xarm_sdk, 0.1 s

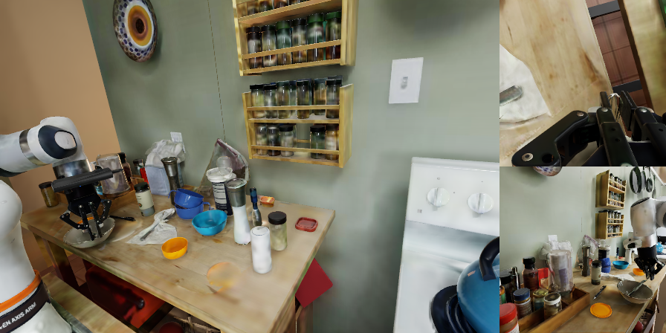R 236 148 79, -9 -31 -95, -96 28 0, 16. Camera -53 -612 467, 78 54 -32, 54 -84 -9
arm.set_servo_cartesian([235.8, 147.8, 78.6, 179.9, -18.9, -106.3])
arm.set_gripper_position(155)

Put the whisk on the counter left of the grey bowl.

arm.set_servo_cartesian([233.7, 151.1, 115.5, 179.6, -18.5, -105.6])
arm.set_gripper_position(3)
